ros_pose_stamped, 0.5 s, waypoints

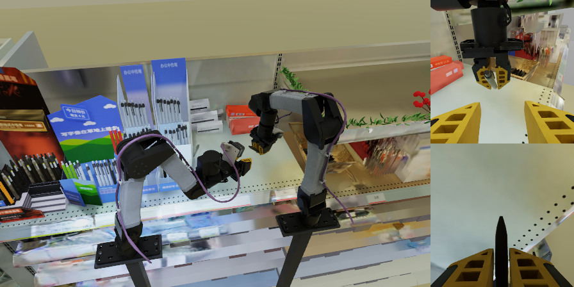R 283 -210 239, -5 10 -99, -84 -54 -1, 10. L 206 -121 292, 53 -85 -6, -85 -53 -1, 37. Camera -507 117 1004, 74 -13 -66, -18 -98 0
right_pose: {position: {x: 0.2827, y: -0.2102, z: 0.2392}, orientation: {x: -0.876, y: 0.478, z: 0.047, w: 0.032}}
right_gripper: {position: 0.0098}
left_pose: {position: {x: 0.2055, y: -0.1207, z: 0.2924}, orientation: {x: 0.634, y: -0.358, z: 0.601, w: 0.328}}
left_gripper: {position: 0.0368}

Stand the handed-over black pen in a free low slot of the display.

right_pose: {position: {x: 0.2572, y: -0.2003, z: 0.2571}, orientation: {x: -0.871, y: 0.480, z: 0.094, w: 0.047}}
right_gripper: {position: 0.0048}
left_pose: {position: {x: 0.2047, y: -0.1187, z: 0.2932}, orientation: {x: 0.631, y: -0.348, z: 0.608, w: 0.334}}
left_gripper: {position: 0.0357}
